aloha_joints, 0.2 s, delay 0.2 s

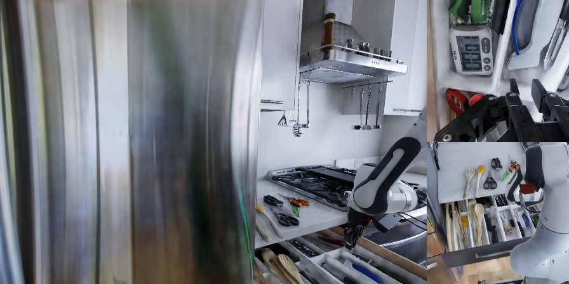R joints -13 11 6 -145 0 167 -22, 502 -57 -54, 17 -1 -98, -23 97 -5, 22. Camera -43 724 427, 94 -33 -10, -33 -94 2
[-0.232, 0.188, 0.113, -2.533, -0.001, 2.922, -0.377, 0.25]

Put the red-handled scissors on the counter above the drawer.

[-0.424, 0.254, 0.288, -2.499, 0.143, 3.071, -0.687, 0.25]
